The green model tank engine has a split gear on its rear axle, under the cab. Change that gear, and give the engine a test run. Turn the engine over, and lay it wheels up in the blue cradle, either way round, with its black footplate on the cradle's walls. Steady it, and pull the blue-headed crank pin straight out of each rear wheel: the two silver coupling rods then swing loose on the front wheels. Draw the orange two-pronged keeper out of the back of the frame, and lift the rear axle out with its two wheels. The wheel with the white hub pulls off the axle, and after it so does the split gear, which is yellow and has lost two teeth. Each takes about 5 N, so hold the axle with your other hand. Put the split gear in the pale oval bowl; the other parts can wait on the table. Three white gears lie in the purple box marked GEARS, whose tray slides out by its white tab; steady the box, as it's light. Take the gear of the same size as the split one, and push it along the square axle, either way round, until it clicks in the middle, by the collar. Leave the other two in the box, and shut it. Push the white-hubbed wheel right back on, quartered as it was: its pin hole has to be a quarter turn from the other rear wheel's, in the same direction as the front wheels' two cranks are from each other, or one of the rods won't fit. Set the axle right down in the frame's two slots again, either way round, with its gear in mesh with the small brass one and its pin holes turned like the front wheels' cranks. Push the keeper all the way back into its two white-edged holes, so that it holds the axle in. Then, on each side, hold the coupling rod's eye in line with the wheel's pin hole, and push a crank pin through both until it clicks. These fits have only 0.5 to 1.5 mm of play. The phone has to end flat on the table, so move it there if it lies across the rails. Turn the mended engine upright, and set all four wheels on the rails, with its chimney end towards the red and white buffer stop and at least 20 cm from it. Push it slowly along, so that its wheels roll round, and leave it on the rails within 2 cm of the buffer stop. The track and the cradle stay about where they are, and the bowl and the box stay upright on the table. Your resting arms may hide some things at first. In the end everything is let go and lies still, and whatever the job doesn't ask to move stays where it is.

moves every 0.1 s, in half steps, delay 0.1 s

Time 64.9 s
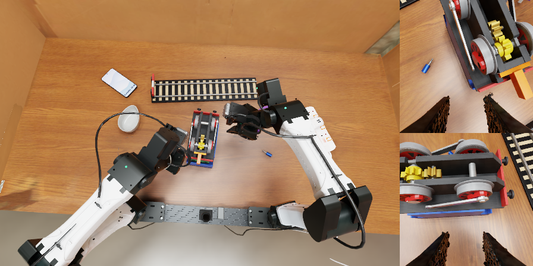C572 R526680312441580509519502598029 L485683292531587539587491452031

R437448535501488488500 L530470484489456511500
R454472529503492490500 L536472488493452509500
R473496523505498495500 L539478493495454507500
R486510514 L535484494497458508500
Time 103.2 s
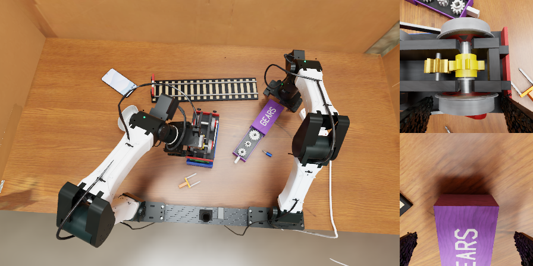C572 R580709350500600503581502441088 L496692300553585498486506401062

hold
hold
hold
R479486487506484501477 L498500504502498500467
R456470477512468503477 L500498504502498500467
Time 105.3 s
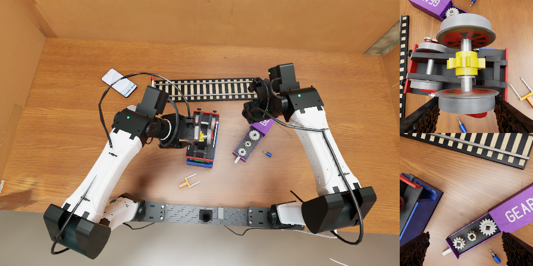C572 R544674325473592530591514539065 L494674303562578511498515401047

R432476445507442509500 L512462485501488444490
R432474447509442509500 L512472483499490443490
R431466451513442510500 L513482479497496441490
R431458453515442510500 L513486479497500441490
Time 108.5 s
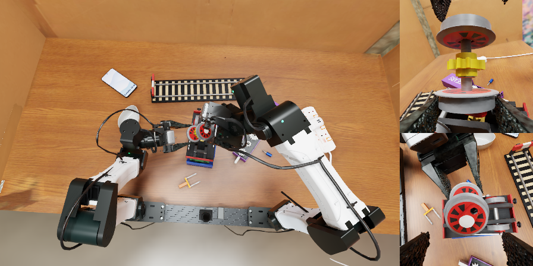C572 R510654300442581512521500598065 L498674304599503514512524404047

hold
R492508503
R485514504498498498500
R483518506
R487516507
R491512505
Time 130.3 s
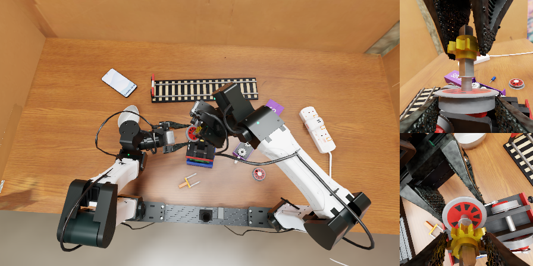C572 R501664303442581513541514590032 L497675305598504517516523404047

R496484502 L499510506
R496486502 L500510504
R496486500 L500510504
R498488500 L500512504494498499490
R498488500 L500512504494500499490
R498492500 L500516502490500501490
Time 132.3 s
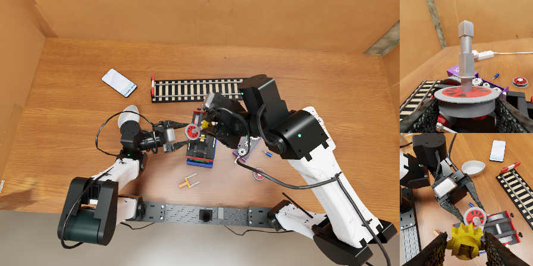C572 R506639298431569521536508593032 L496678307597506522521518404047

R533584514472500468490 L513472477512518497490
R530586518472500468490 L515466478517520496490
R517606546474506469490 L490450485525508497490
R501624575475512471490 L463436491528496499490
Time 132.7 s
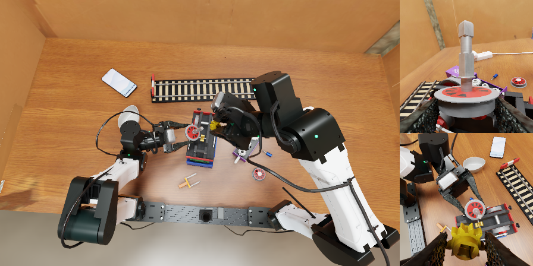C572 R511635296432570520536509593032 L496678307598506521520518404047

R498632568473510471490 L467442492526496499490
R502638563472512468490 L473448489528498501490
R499644572473516471490 L471452488524496501490
R502642567471516470490 L479458487522500501490
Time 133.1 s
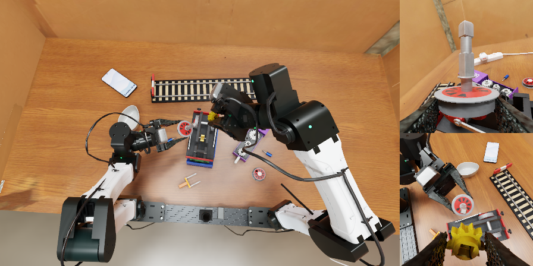C572 R509635303430568524538506592032 L489671308595503530528527408047

R510650550466514466490 L494470483516506502490
R514648534464512463490 L504484480510510501490
R516644530466510466490 L506482481512510501490
R515644530466510466490 L506482483512512501490
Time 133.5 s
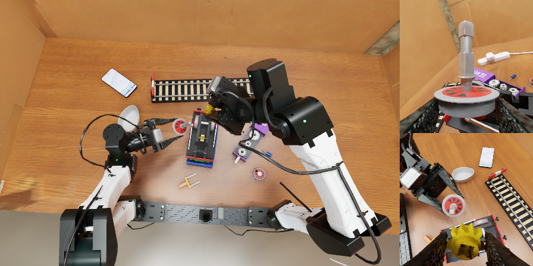C572 R508635307430566526540506592032 L487669309594503534532530410047

R515644530466510466490 L506484483510512501490
R506646551472514468490 L487468488514500502490
R497628572481516478490 L466452494520488502490
R495592562490514485490 L468456498518488502490
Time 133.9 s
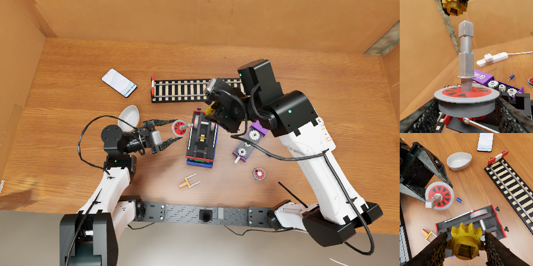C572 R508646312437574523544509589032 L485666307594502533531535411047

R493578558493514489490 L474450495518486502490
R488578565495514491490 L475440491516484500490
R483588576493516493490 L471418488524480501490
R491590555487514490490 L479436493516484500490
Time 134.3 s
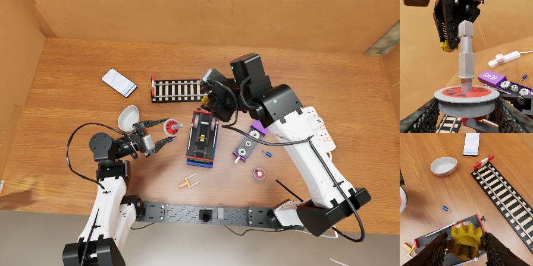C572 R505650321438572530549506587032 L481660305592499540536543417047

R494588554489516491490 L485430492514486500490
R491582561493516493490 L488420486516484500490
R487590573493518493490 L488402480524480503490
R493592558489514491490 L490414487522482503490
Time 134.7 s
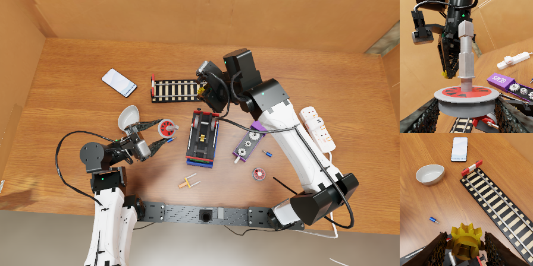C572 R502656332439570537555504584032 L478649301589496546542551425047

R485588557491514491490 L487414488522482501490
R476580562497514494490 L485412488520480500490
R467582571498514496490 L484404482522478501490
R472572551495510493490 L488420486520482500490
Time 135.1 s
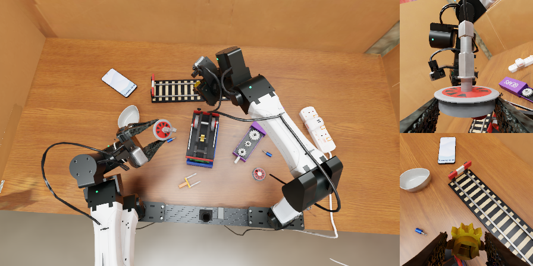C572 R499662341441570540559504580032 L478639297586493551545559433047

R461566542497508496490 L488420484518482500490
R447560538500506496490 L486416482516482498490
R431566538500504496490 L487398474522480499490
R445570526497504496490 L490416481518482498490
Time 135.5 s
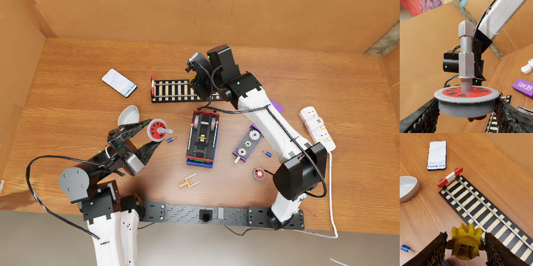C572 R493669350442568545563502578032 L476626292582488556548567444047

R440570511497500494490 L491448493508488497490
R432564500497496494490 L492470503505490495490
R414564492498492496490 L491478505501492494490
R434560492497494496490 L494478503501494494490
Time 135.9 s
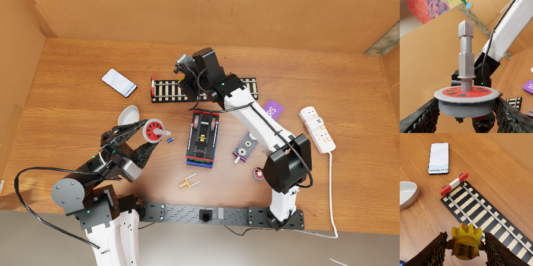C572 R483674352441568545562502579032 L476620290580486559550570450047

R437560484495494493490 L496478502502494496490
R432556478497492494490 L496480503502494496490
R421558470497490494490 L496482502502496496490
R435556474497492494490 L498488502
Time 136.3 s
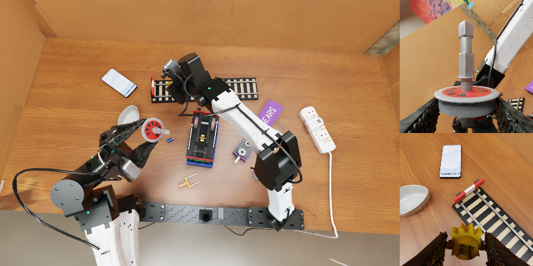C572 R473677348439567542557502582033 L475619290578485560551571451047

R435558474497492494490 L498494502
R431558473497490494490
R423560469497488494490
R437560470497490494490
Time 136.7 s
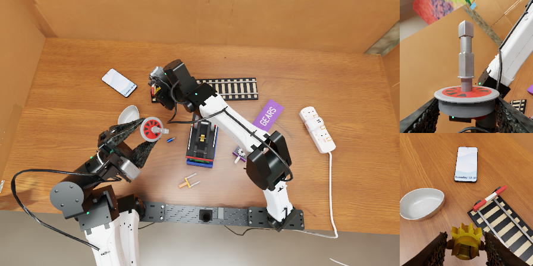C572 R462680344436567538552502585033 L475618290578484560552570451047

R435560468497490492490
R431558470497490494490
R420562464497488492490
R440564467495490491490
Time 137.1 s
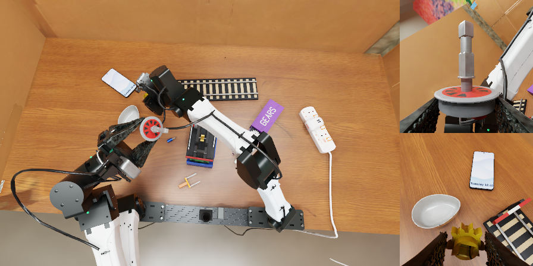C572 R452681339433566534546501589033 L475617290578483561553570451047

R440572467495490489490
R435572468495490489490
R429576467497488490490
R432596466495488489490
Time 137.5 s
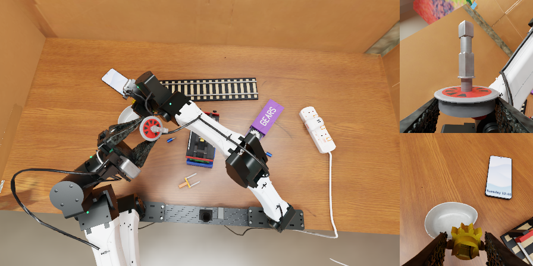C572 R442684335431566530540501591033 L475617291578483561553570452047

R437612472495492489490
R453620488495496489490
R464622496495498489490
R472612501497500492490
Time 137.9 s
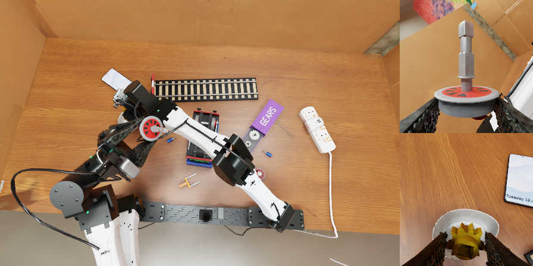C572 R432694332430567526536502593033 L475617291578483561553570452047

R474600501499500494490
R480586496499500494490
R481580494497500492490
R481576492497500492490
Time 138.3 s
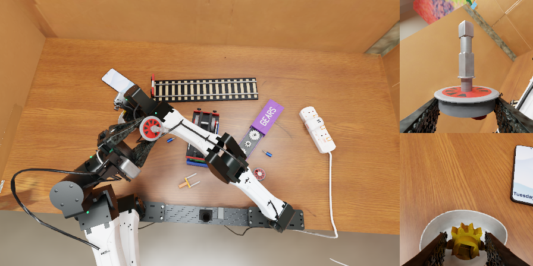C572 R430703333430567526536502593033 L475617291578483561553570452047

R485570490497500492490
R489576489495500489490
R489574491497500490490
R489574489497500490490
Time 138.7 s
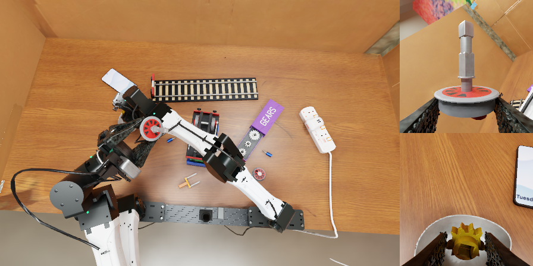C572 R427705334430566526536501593033 L475618290578484561552570451047

R492576487495500489490
R490576487495500489490
R489576489495500489490
R493574487495500489490
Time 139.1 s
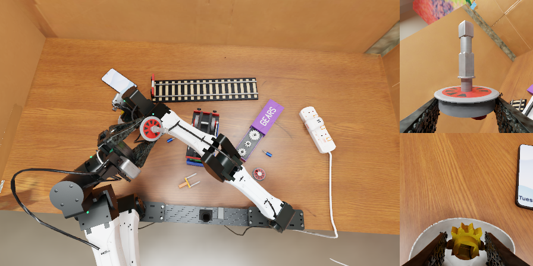C572 R426707335430566526536501593033 L475618290578484560552570451047

R496568485495500489490
R498564484495500489490
R498560484495500489490
R498562484495500489490
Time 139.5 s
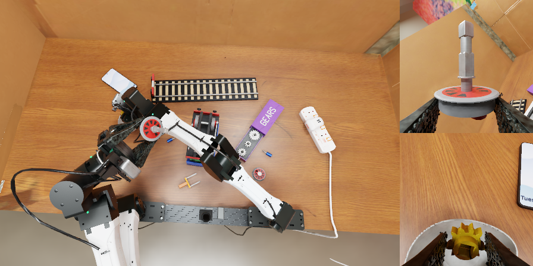C572 R426708335430566526536501593033 L475618290578484560552570451047

R498562484497500490490
R500556486497500492490
R501536490497500494490
R504520498
